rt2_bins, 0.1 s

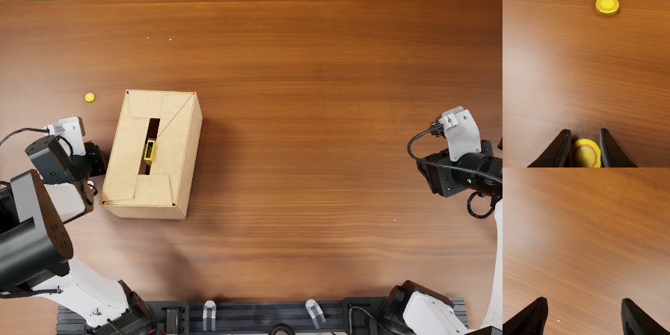R 269 -307 178, 46 18 -87, 35 -94 -1, 49. L 368 396 13, 72 15 -68, 19 -98 -1, 21. Camera 32 32 908, 30 -1 -95, -2 -100 0

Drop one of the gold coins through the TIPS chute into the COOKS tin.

0 128 128 128 128 128 128 117 128 129 128 128 128 128 229
